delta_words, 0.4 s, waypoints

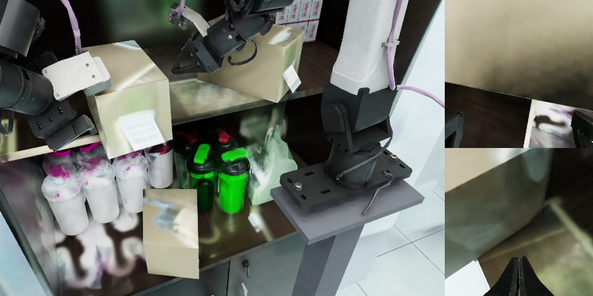R -77 307 648, -79 61 7, 12 4 99, 0. L -227 314 501, 25 66 71, 52 52 -67, 85. Camera 830, 2 61 79, 100 -3 0

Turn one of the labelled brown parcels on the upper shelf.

R right 7 down 9 near 3 tipnear 1 cw 1 tipright 2 L right 31 up 12 away 28 tipaway 2 close 1
